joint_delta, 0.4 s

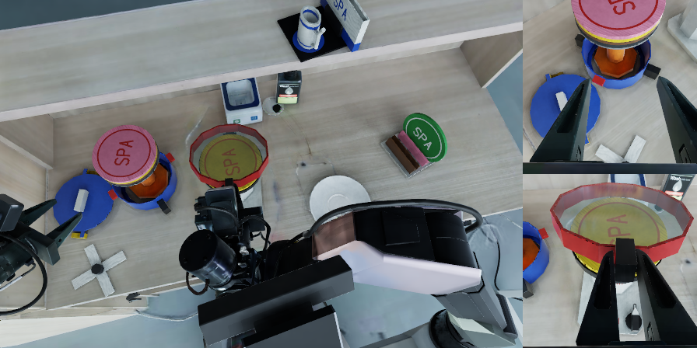R joints 67 122 -67 -35 -78 19, 335 -6 224, 91 -20 -35, -21 -98 4, 15. L joints 9 92 -43 -22 -46 33, 392 278 222, 62 -61 -50, -71 -70 -1, 50. Camera 140 0 792, 34 -12 -93, -32 -95 0

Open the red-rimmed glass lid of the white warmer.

R441449347617550434495 L500500500500500500501
